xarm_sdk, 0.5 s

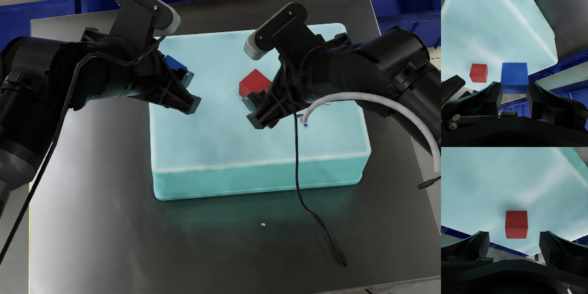R 393 -82 162, 45 31 -84, -59 81 -1, 64. L 416 48 193, 44 -43 -79, 70 71 0, 33. Camera 66 29 763, 38 -5 -92, -14 -99 0
right.set_servo_cartesian([393.3, -82.4, 162.0, -179.0, 33.0, -143.3])
right.set_gripper_position(636)
left.set_servo_cartesian([416.4, 47.8, 193.3, -180.0, 38.0, 135.3])
left.set_gripper_position(331)

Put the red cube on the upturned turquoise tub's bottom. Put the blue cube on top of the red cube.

right.set_servo_cartesian([334.4, -112.3, 182.6, -179.3, 40.3, -147.8])
right.set_gripper_position(643)
left.set_servo_cartesian([411.8, -15.5, 203.4, -179.7, 38.3, 130.7])
left.set_gripper_position(202)
